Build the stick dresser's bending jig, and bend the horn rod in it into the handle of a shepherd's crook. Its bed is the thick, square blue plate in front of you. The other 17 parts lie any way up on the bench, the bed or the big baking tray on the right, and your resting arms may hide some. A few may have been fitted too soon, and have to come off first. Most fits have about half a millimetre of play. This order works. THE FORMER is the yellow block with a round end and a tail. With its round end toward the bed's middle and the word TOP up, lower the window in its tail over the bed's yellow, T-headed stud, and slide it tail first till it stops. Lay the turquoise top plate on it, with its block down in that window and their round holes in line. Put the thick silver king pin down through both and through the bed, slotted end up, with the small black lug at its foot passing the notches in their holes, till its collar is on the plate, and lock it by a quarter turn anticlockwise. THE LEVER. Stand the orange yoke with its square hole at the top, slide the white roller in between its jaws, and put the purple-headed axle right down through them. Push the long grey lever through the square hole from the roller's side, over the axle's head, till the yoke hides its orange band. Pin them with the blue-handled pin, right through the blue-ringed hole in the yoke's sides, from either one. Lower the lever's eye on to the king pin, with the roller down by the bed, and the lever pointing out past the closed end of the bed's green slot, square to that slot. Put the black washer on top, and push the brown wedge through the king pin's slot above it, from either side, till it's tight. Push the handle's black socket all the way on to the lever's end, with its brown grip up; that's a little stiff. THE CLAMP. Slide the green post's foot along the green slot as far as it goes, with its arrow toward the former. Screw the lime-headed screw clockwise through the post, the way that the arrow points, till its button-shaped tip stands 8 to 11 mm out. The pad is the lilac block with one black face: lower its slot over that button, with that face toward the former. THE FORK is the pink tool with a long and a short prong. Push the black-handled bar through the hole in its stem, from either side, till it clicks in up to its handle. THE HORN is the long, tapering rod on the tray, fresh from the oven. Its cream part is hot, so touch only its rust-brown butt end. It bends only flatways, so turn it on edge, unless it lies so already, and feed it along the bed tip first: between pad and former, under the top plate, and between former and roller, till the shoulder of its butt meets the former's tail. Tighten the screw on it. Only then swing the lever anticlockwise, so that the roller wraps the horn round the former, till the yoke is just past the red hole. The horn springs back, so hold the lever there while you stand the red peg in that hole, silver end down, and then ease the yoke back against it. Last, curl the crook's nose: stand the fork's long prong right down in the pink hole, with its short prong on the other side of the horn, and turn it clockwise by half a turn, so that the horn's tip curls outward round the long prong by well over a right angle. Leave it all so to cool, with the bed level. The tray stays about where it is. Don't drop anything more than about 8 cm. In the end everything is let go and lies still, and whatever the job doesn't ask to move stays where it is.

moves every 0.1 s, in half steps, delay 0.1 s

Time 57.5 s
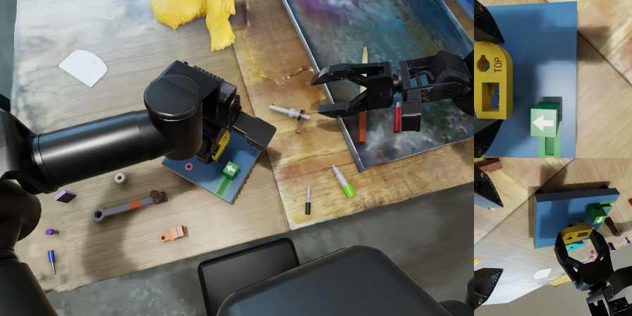C572 R544637333413548511460418541077e640596261 L488664311497600500451499413089e424582260

L500508500499500498490
L502506500
L502506500
L502506499
L503506497
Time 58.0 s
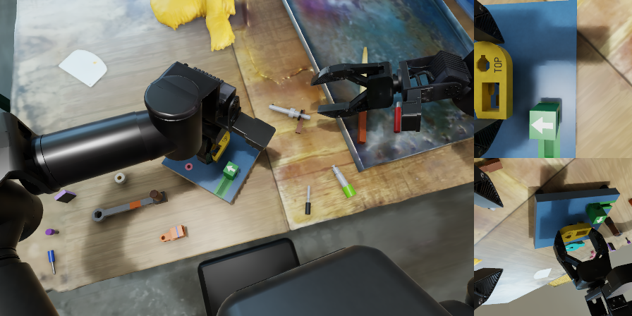C572 R544637333413548511460418541077e640596261 L489665311498600500451499413089e424583260

L502504499
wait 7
L500498498
L500500498
L500502500
L500504500
L500506500
L500506500
L500506500
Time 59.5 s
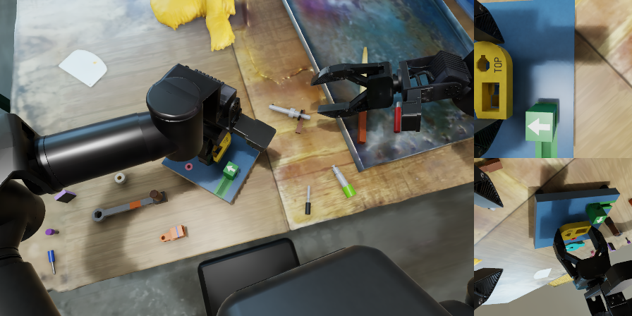C572 R544637333413548511460418541077e640596261 L489666311499600499451498413089e425584260

L500506502
L498506501
L500506500
L500504500
L500504500
